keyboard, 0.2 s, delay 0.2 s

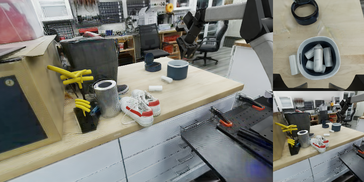R 290 240 838, -21 81 54, 93 0 36, 46. Camera 404, -4 48 87, 100 8 0

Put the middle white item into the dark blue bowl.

> d2 r2 s3
